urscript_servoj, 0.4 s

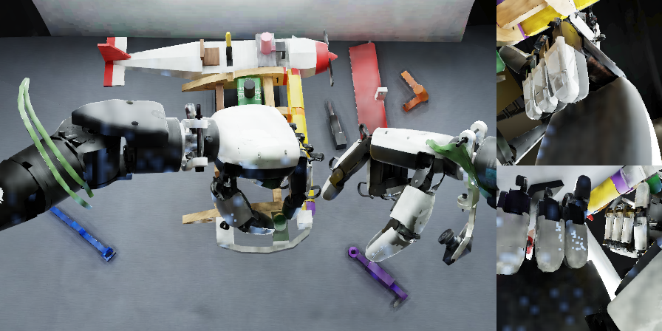R joints -39 -64 79 -67 21 53, 406 -79 105, -46 86 -23, -85 -35 40, 87, tips 34 130 71, 36 17 81, 25 72 4, 40 72 -9, 54 69 -26. L joints 25 -75 84 -96 42 149, 395 16 128, -74 -45 -49, 47 -88 10, 13, tips 31 -88 67, 31 -50 67, 17 -69 6, 31 -69 -8, 46 -70 -20. Camera 169 52 745, 44 0 -90, 0 -100 0
servoj([-0.6732, -1.1165, 1.3790, -1.1681, 0.3630, 0.9232]) # right
rq_move(32) # right
set_thumb([0.034, 0.130, 0.071]) # right
set_index([0.036, 0.017, 0.081]) # right
set_middle([0.025, 0.072, 0.004]) # right
set_ring([0.040, 0.072, -0.009]) # right
set_little([0.054, 0.069, -0.026]) # right
servoj([0.4351, -1.3073, 1.4576, -1.6812, 0.7270, 2.5997]) # left
rq_move(220) # left
set_thumb([0.031, -0.088, 0.067]) # left
set_index([0.031, -0.050, 0.067]) # left
set_middle([0.017, -0.069, 0.006]) # left
set_ring([0.031, -0.069, -0.008]) # left
set_little([0.046, -0.070, -0.020]) # left

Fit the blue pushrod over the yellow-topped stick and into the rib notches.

rq_move(19) # right
set_thumb([0.034, 0.129, 0.071]) # right
servoj([0.4370, -1.3073, 1.4576, -1.6813, 0.7213, 2.6040]) # left
rq_move(182) # left
set_thumb([0.031, -0.091, 0.068]) # left
set_index([0.031, -0.047, 0.068]) # left
